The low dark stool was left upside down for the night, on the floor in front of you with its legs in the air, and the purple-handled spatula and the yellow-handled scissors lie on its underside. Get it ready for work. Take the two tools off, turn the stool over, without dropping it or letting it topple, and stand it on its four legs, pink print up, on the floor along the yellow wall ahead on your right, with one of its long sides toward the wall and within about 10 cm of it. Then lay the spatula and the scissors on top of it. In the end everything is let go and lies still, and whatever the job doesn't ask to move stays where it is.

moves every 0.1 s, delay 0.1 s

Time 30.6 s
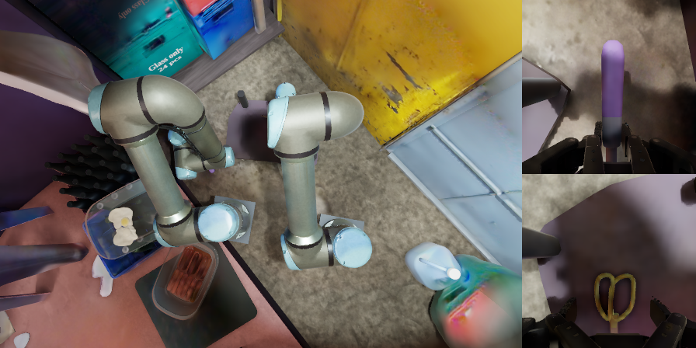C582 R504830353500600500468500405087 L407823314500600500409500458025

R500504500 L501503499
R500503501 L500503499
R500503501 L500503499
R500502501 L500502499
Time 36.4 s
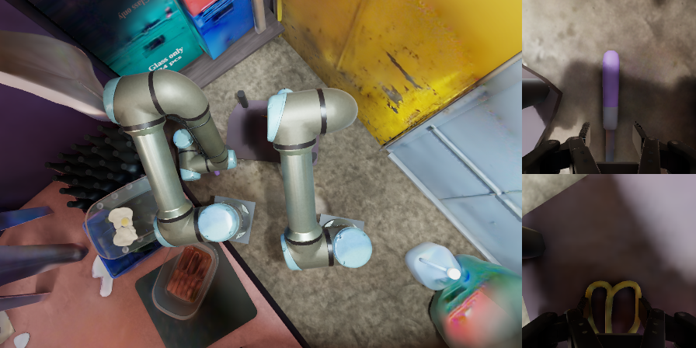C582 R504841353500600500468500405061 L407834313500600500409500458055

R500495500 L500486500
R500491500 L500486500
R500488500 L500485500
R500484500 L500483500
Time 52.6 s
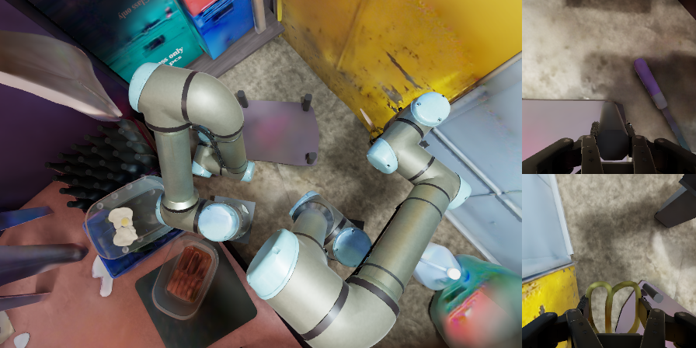C582 R583737303500600500412500453060 L437814314500600500401500511034

hold
hold
L501500506500502500490
L501500512500503500490
L501500518500504500490
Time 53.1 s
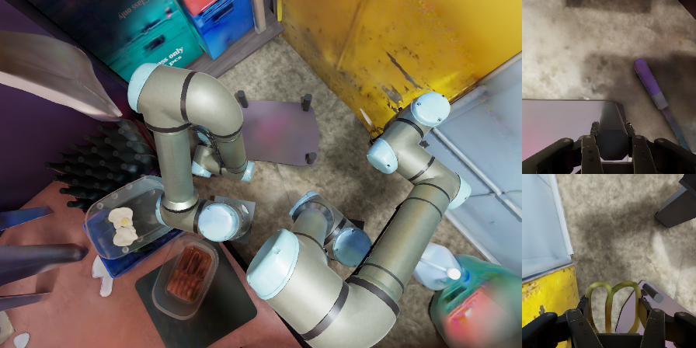C582 R583737303500600500412500453060 L437814314500600500401500511034

L500500500500500500490
L500500500500500500490
L499500482
L500500486
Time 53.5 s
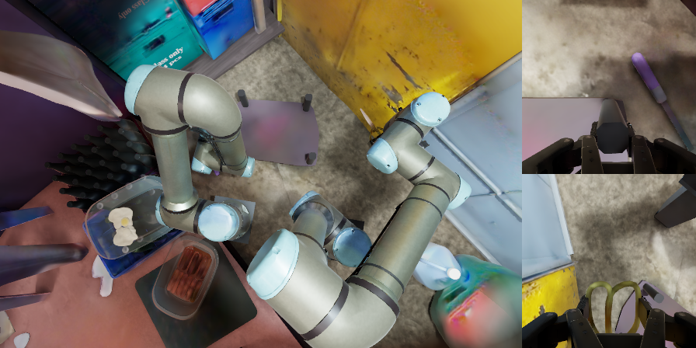C582 R583737303500600500412500453060 L437814316500600500401500513033

L499501496
hold
hold
L501495500499500501490
L502490501499500502490
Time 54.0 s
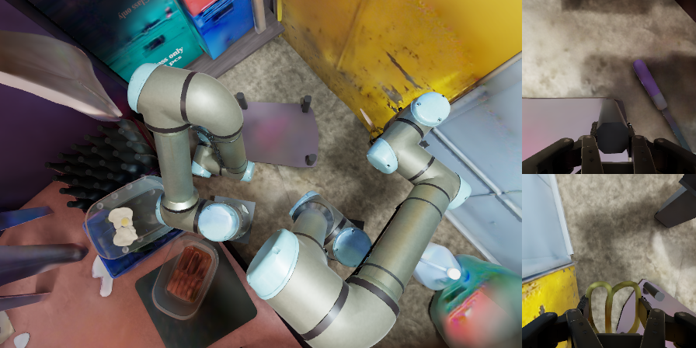C582 R583737303500600500412500453060 L437814314500600499401500512033

L501488506499501503490
L498490511499503502490
L496492514499504502490
L495494515499504501490
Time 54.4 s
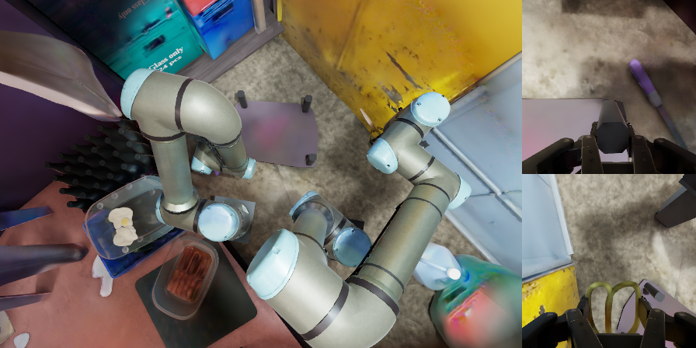C582 R583737303500600500412500453060 L437811315497600498401497514033

L495497515500504500490
L494498516500504500490
L494498516500504500490
L494498516500504500490
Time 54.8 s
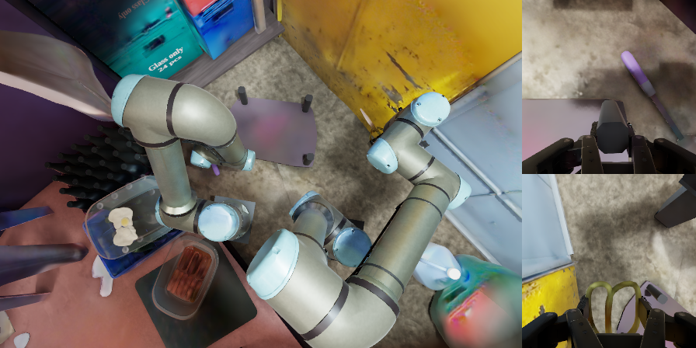C582 R583737303500600500412500453060 L435810321496600497402496519033

L493499517500504500490
L495499511
L496499511500503500490
L496499512501503500490
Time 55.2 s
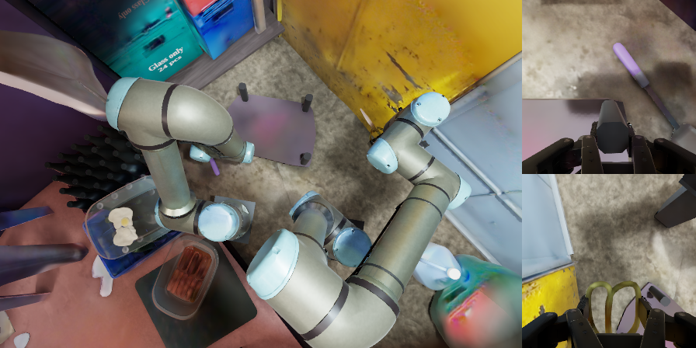C582 R583737303500600500412500453060 L433809325495600497403496523033

L494500517501504500490
L494500517500504500490
L494500516500504500490
L494500515500504500490
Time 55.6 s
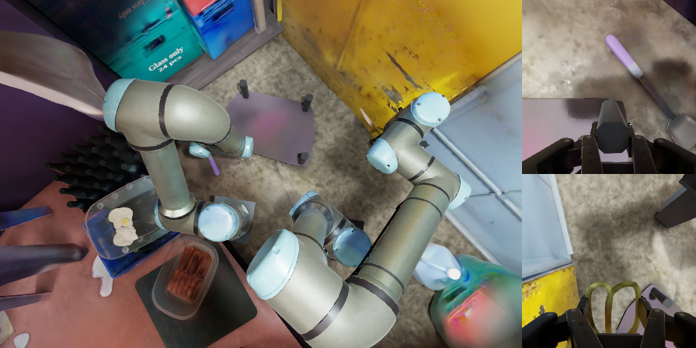C582 R583737303500600500412500453060 L431809330495600498404496527033

L496500510500503499490
L496501511500503500490
L497501512500503500490
L496501516500504500490
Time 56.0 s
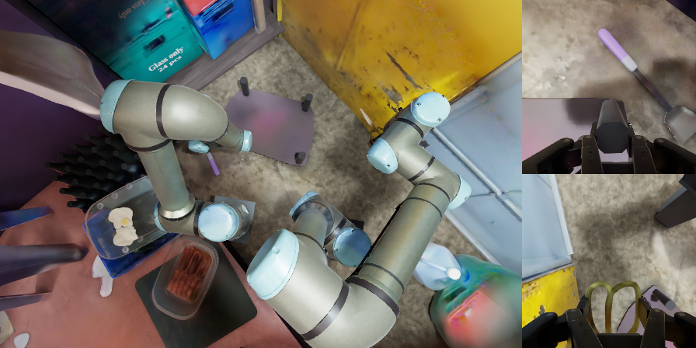C582 R583737303500600500412500453060 L429809335495600498405496532033

L495500516500504500490
L495500516500505500490
L496500515500505500490
L497501510499503500490
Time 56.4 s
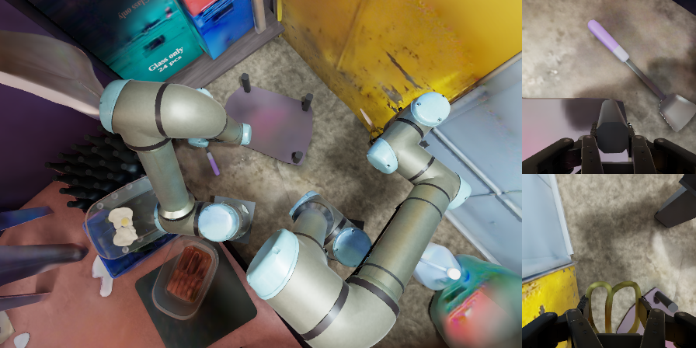C582 R583737303500600500412500453060 L428809340495600498407496536033

L497501510499502500490
L497501512500503499490
L496501517501504499490
L497501515500504499490
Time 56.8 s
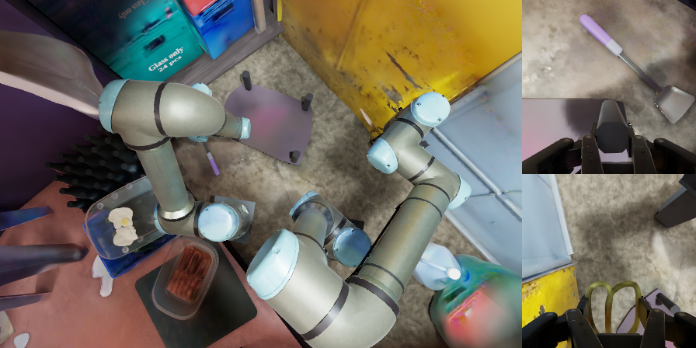C582 R583737303500600500412500453060 L426809345495600498409496541033

L497501513499504500490
L498500512500503500490
L498501508
L499502508500502500490
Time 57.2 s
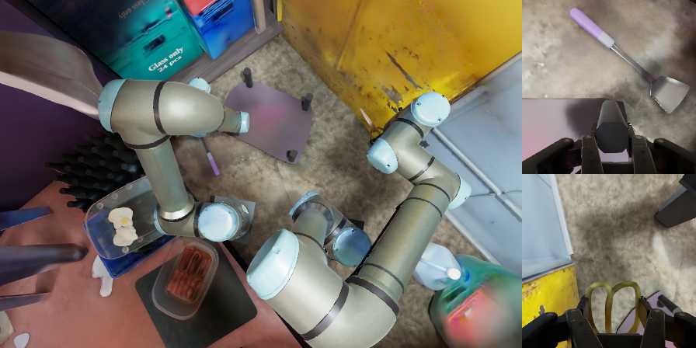C582 R583737303500600500412500453060 L425809350495600499411497545033

L498502509
L498502509500503499490
L498502507
L498502507500502499490
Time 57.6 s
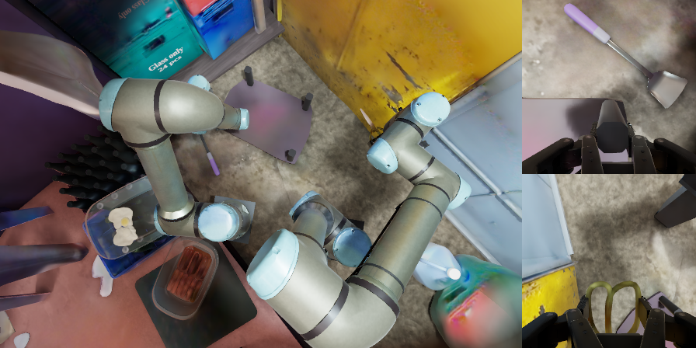C582 R583737303500600500412500453060 L425810353496600499412497547033

L499501507
L499501506500502500490
L499501505
L499503504
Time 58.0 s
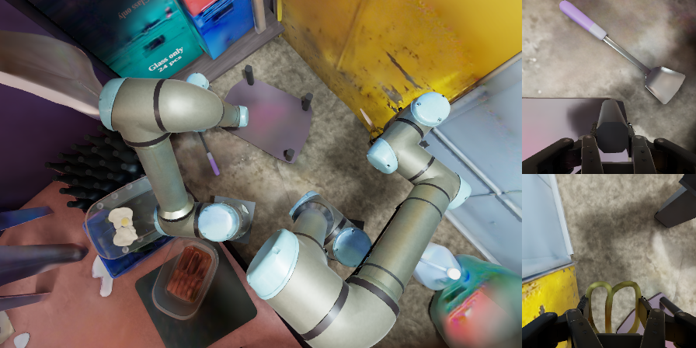C582 R583737303500600500412500453060 L424810355496600499413497548033

L499503503500501499490
L499504502
L499503502
L499503501
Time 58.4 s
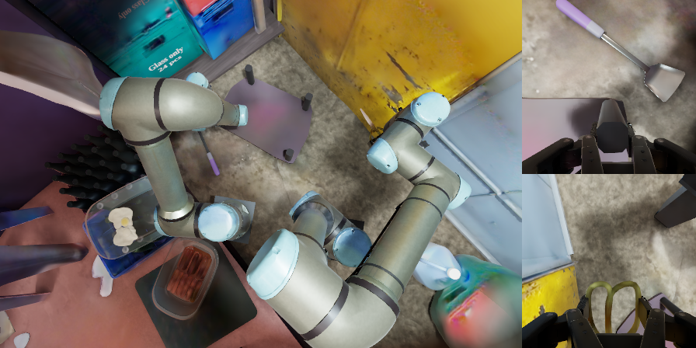C582 R583737303500600500412500453060 L424811356497600499413498549033

L499502502
L499503502500501499490
L499503502
L499502501
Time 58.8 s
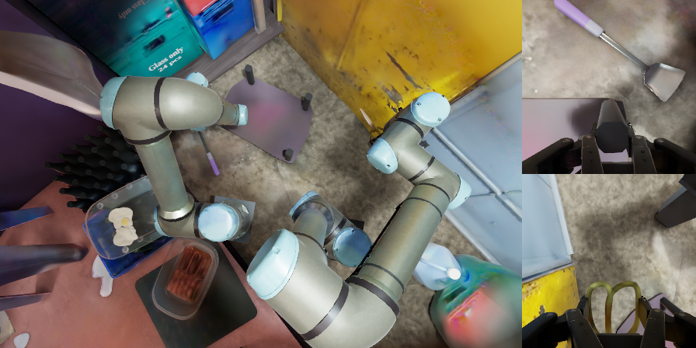C582 R583737303500600500412500453060 L423812357497600499413498550033

L499502501
L499502501
L499503500500500499490
L499503500
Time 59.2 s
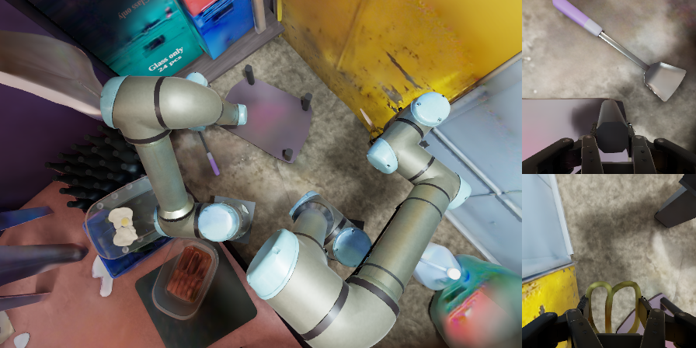C582 R583737303500600500412500453060 L423813357498600499414499550033

L499503500
L499503501
L499502501500500499514
L500501501500500499512
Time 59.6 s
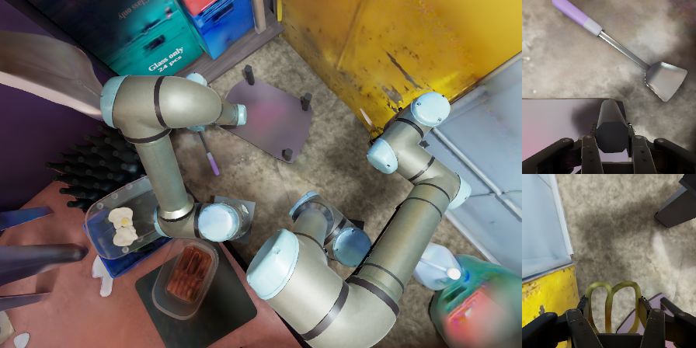C582 R583737303500600500412500453060 L423813357498600499414499550033

L500500500500500499512
L500500500500500500506
hold
hold
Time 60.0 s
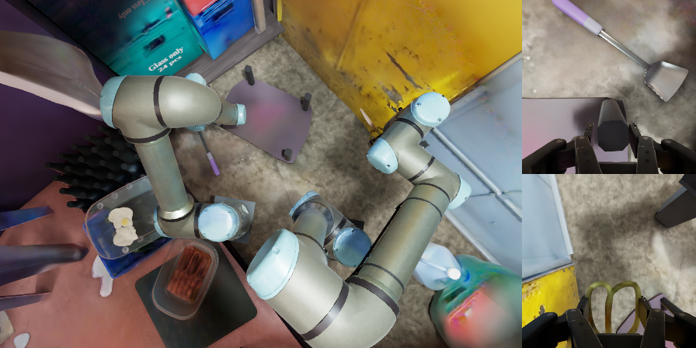C582 R583737303500600500412500453060 L423814357499600499414500550045

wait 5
L500500500500500500526
L500500500500500500526
L500500500500500500525
L500500500500500500512
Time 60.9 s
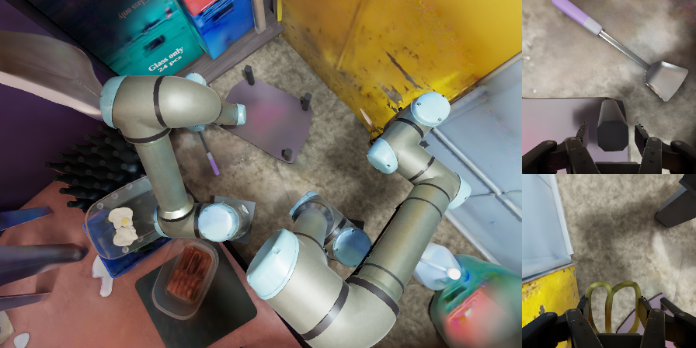C582 R583737303500600500412500453060 L423814357499600499414500550065

hold
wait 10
L499502498504500498500
L498504496508500495500
L496508492514500492500
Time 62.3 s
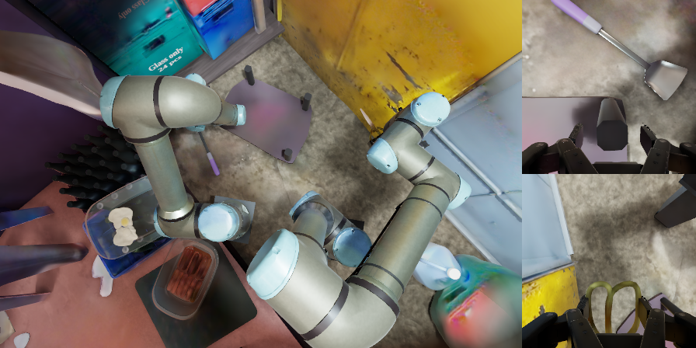C582 R583737303500600500412500453060 L423814357499600500414499550072

L496509491516500490500
L495511490518499490500
L496511491517499489500
L497512492518500489500
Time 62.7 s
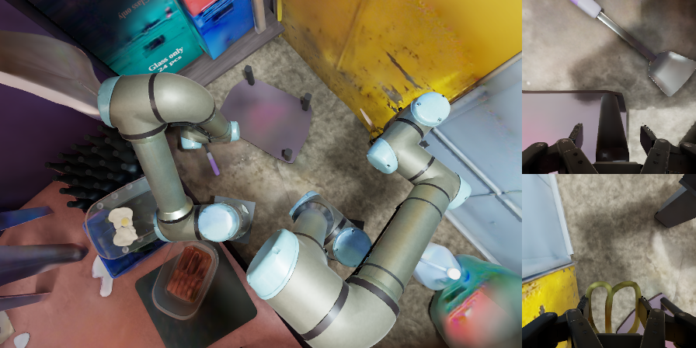C582 R583737303500600500412500453060 L421817354512597522413499550072

L498512494518500489500
L499514496518500490500
L499515498516500490500
L500511499511500493500
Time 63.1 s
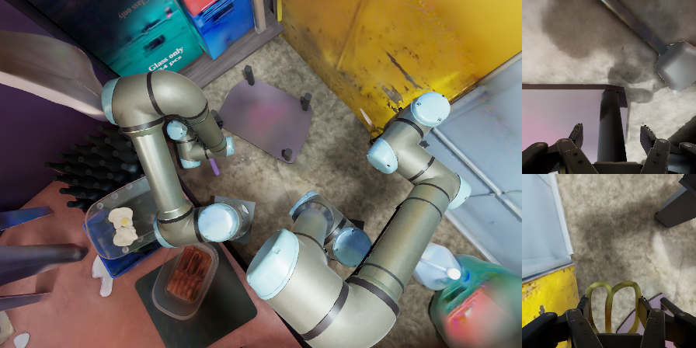C582 R583737303500600500412500453060 L420821353524587543413499549072

L501509500509500494500
L502509501509500495500
L501511502510500494500
L501509501508500496500
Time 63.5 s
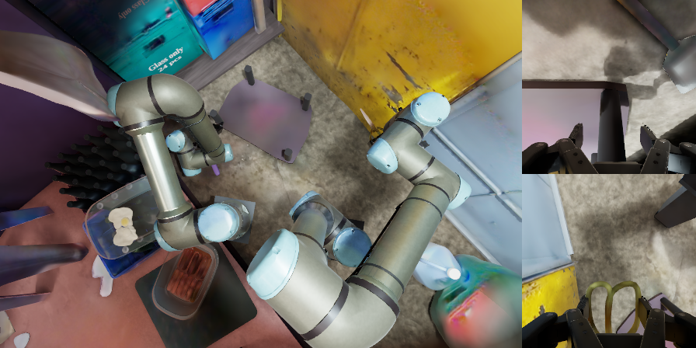C582 R583737303500600500412500453060 L420824353530579553413500549072

L501507501507500496500
L502507501506500496500
L501508502506500496500
L502507501505500496500
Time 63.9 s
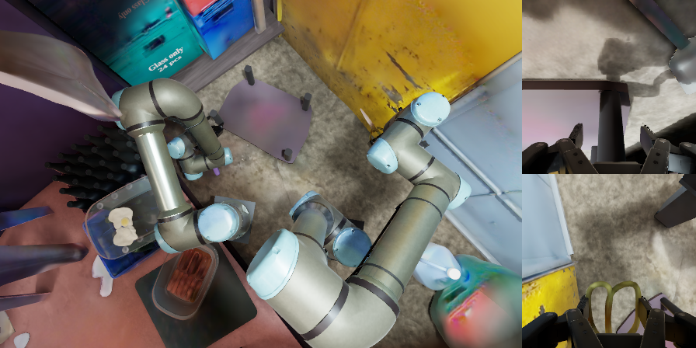C582 R583737303500600500412500453060 L421827354534571561413500549072

L501506501505500497500
L501505501505500497500
L501505501504500498500
L501504500503500498494
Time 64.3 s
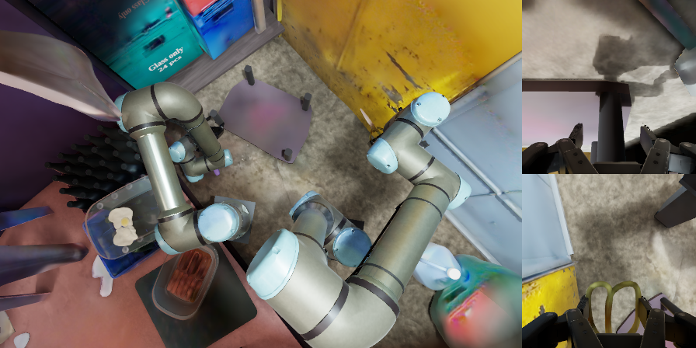C582 R583737303500600500412500453060 L421829354536567565413499549072

L501504500503500498494
L501504501503500498495
L501504501503500498500
L501503500502500498500
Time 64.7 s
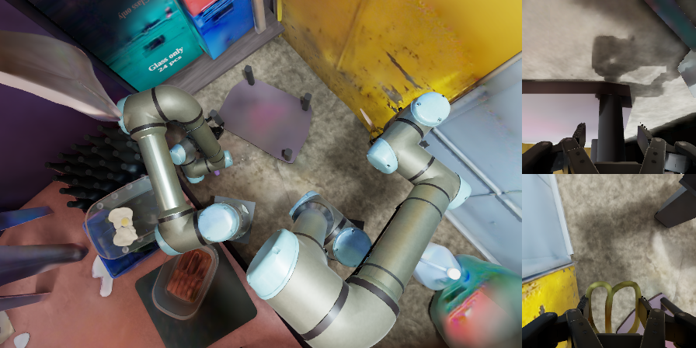C582 R583737303500600500412500453060 L421831355538562568413499549066

L500503500502500498500
L501503500502500498500
L501503501503500498500
L501503500503500498500
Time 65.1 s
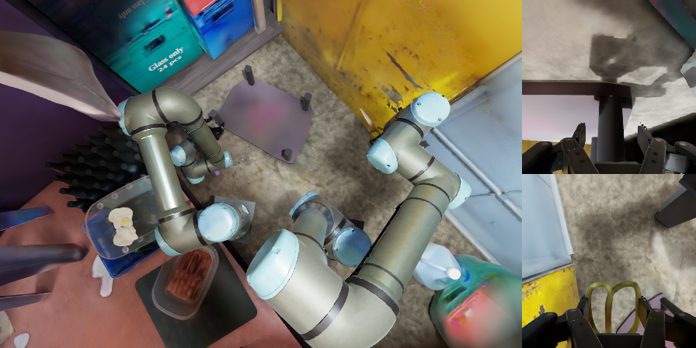C582 R583737303500600500412500453060 L421832355539560570413500549066

L501503500
L501503500502500499500
L501503500502500499500
L501503500503500498500
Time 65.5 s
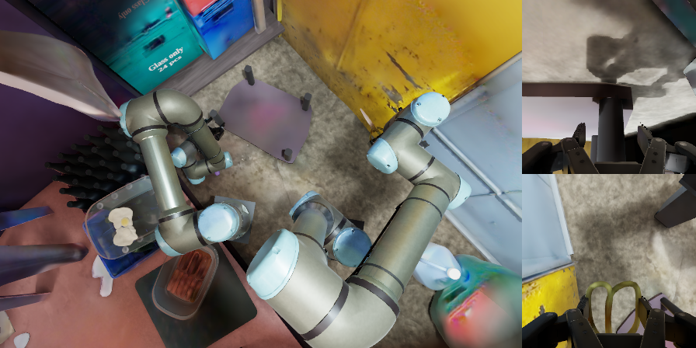C582 R583737303500600500412500453060 L422833355540557572413500549066

L500503500
L500502500
hold
hold
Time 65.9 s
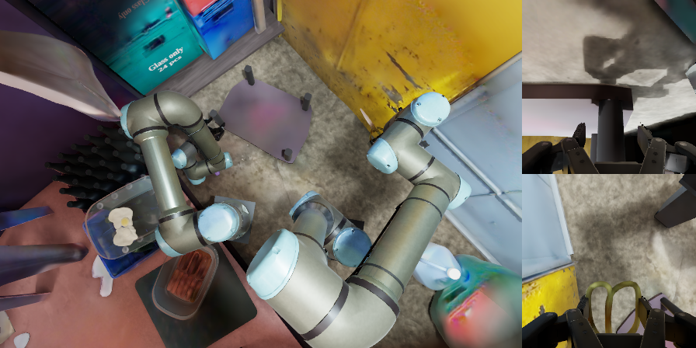C582 R583737303500600500412500453060 L422833356541555573413500549066

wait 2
L502502503
L504504506
L506507510501500500492
L507508511501499500492
L505506509500499500492
L503502505500500500482
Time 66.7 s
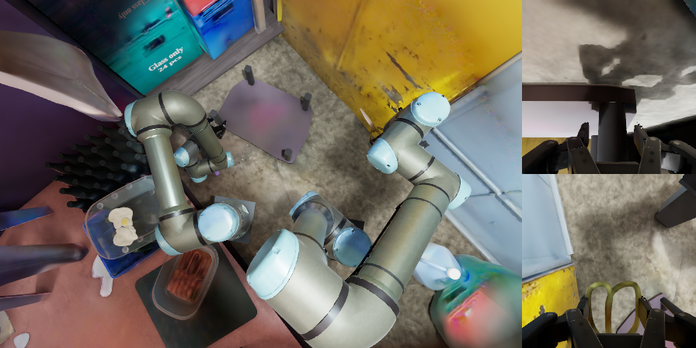C582 R583737303500600500412500453060 L423835358541554573413500549058

L500500502500500500482
L500498502501500500483
hold
hold
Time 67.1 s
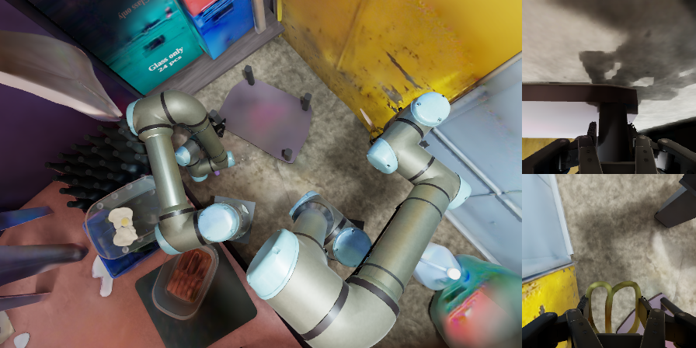C582 R583737303500600500412500453060 L424836359541554573413500548040

hold
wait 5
L500500500500500500460
L500500500500500500460
L500500500500500500462
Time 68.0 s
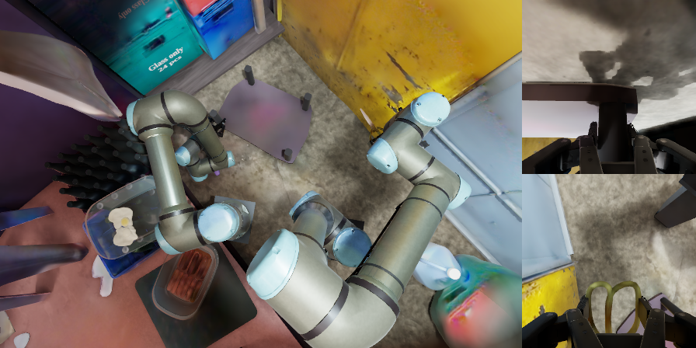C582 R583737303500600500412500453060 L424836360541554574412500548035

L500500500500500500467
L500500500500500500466
L500500500500500500466
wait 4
L502496496498499501490
L505492493497498501490
L507488490496497502490
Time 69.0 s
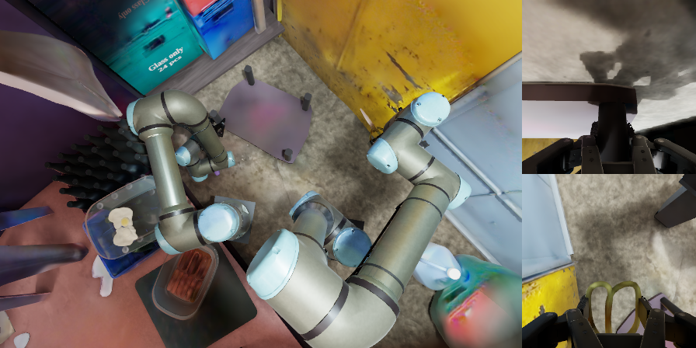C582 R583737303500600500412500453060 L424836359540554574412500548034

L507487492497497502490
L504490494
L504489495498498501490
L504488494497498501490
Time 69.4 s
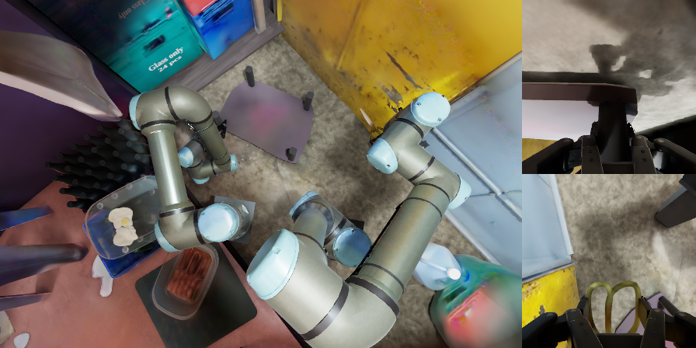C582 R583737303500600500412500453060 L426832356536559572411500545034

L505485493496497502490
L505485493496497502490
L506485493496497502490
L506485492496497502490
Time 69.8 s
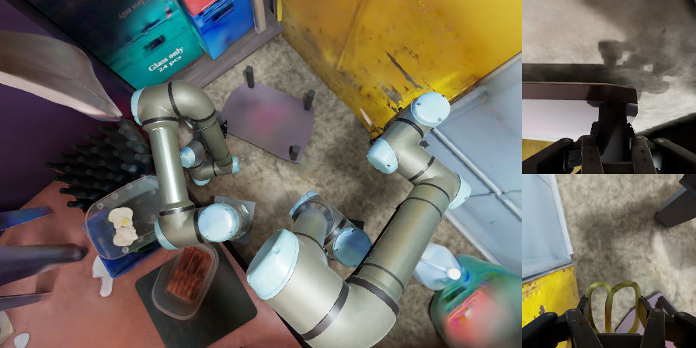C582 R583737303500600500412500453060 L428828353533563570409500542034

L506485493496497502490
L505485493496497502490
L505485494496497502490
L504485493495496502490
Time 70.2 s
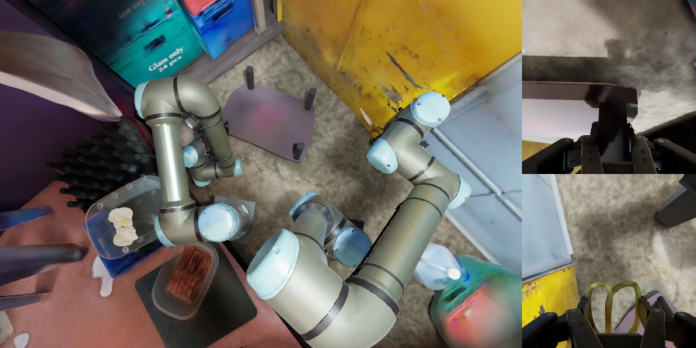C582 R583737303500600500412500453060 L430823350528568568408500538034

L504485493495496502490
L504485493495496502490
L504485493495497502490
L504486493496497502490
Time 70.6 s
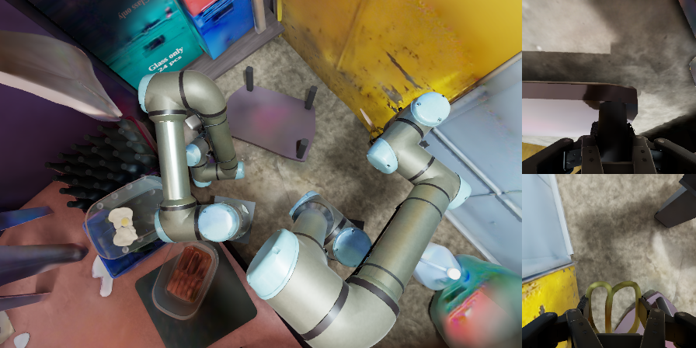C582 R583737303500600500412500453060 L432819348524572565406500534034

L504486493495496502490
L504486494495496502490
L504485494494496502490
L504485494494496502490
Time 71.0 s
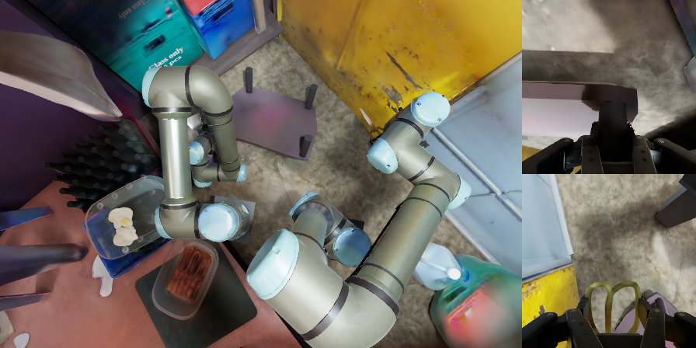C582 R583737303500600500412500453060 L433814345519577560405500530034

L504485493494495502490
L504484493494495502490
L502489495497497501490
L502489496496497501490
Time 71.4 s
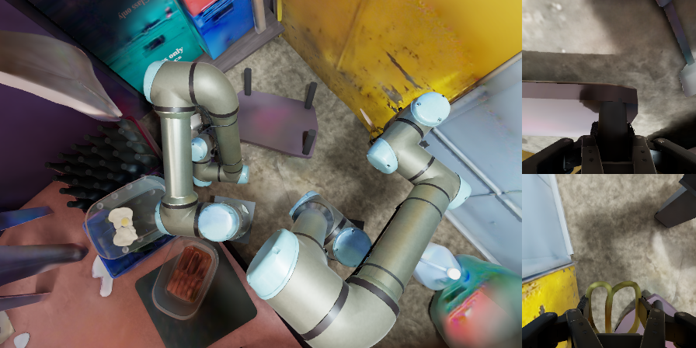C582 R583737303500600500412500453060 L435808342514583555403500524034

L502489495495496501490
L504485493493495502490
L503485493494495502490
L504485493494495501490
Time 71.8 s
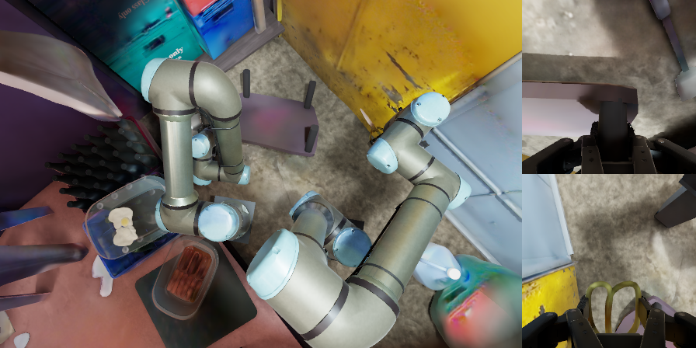C582 R583737303500600500412500453060 L436804340510586549402500520034

L502488495495496501490
L503488495495496501490
L503487495494495501490
L503484493492494501490
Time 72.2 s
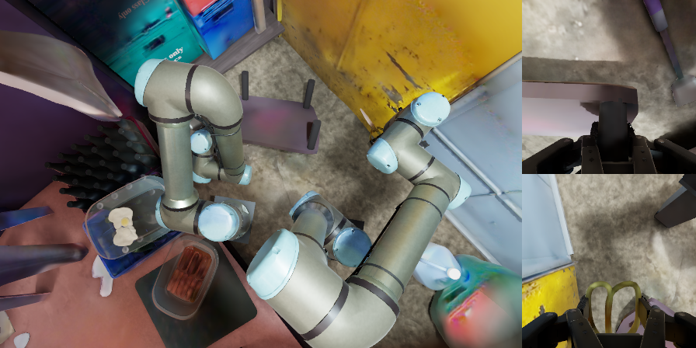C582 R583737303500600500412500453060 L437800338507590543401500515034

L503484494492494501490
L502486495494495501490
L503487495494494501490
L503486494492493500490
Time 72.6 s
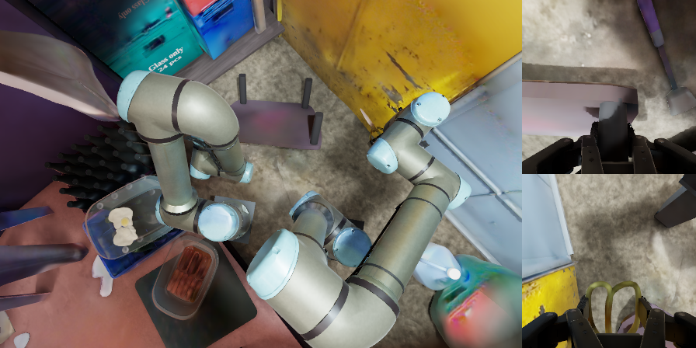C582 R583737303500600500412500453060 L439795335503594535400500508034

L503484493491493500490
L503484495492493500490
L504485495491493500490
L504485495490491500490
